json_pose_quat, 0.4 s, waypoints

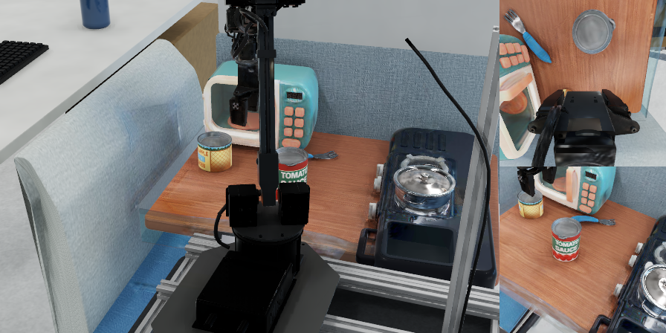R 324 142 147, 0 1 -100, -100 2 0, 52. Camera -763 -232 673, 83 28 -49, 32 -95 0
{"arm": {"position": [0.324, 0.142, 0.147], "rotation": [0.004, -0.700, 0.714, 0.003], "gripper": 0.052}}

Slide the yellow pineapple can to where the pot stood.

{"arm": {"position": [0.325, 0.137, 0.148], "rotation": [0.002, -0.702, 0.712, 0.002]}}
